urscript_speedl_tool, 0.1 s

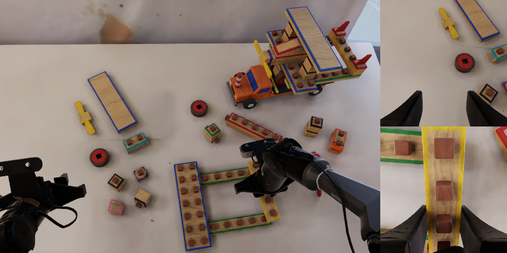R 185 799 254, 3 100 1, 97 -3 23, 31. L -293 656 226, -10 73 67, 99 0 14, 45. Camera 845, 0 88 48, 100 0 0

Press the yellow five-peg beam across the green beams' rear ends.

speedl(in_tool([-0.003, -0.008, 0.003, 0.00, 0.00, 0.05]), a=5) # right
rq_move(255) # right
speedl(in_tool([0.000, 0.000, 0.000, 0.00, 0.00, 0.00]), a=5) # left
rq_move(138) # left
